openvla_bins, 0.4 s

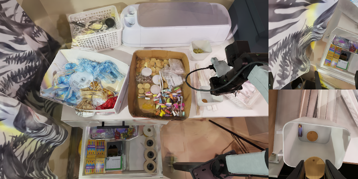R 331 6 702, -2 32 95, 98 -17 8, 25. L -391 193 417, -18 -7 98, 92 -36 15, 98. Camera 776, 0 -39 -92

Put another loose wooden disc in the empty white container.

129 140 158 118 130 127 57 128 128 128 128 128 128 255
